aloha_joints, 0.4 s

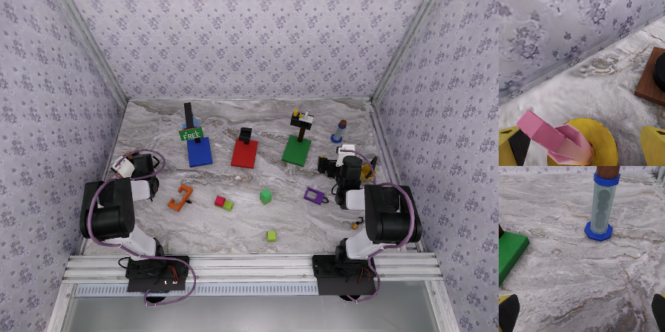R joints -3 88 21 41 2 -1, 379 -331 70, 89 -9 -45, -8 -100 4, 93. L joints 7 92 29 15 -44 -28, 304 472 47, 37 77 -53, 85 -51 -15, 78. Camera -169 -1 957, 50 0 -86, 0 -100 -1
[0.118, 1.602, 0.510, 0.261, -0.770, -0.486, 0.84, -0.053, 1.540, 0.359, 0.721, 0.039, -0.017, 1.00]

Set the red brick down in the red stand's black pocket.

[-0.094, 1.363, 0.542, -0.180, -0.877, -0.720, 0.58, -0.053, 1.540, 0.359, 0.721, 0.039, -0.017, 1.00]
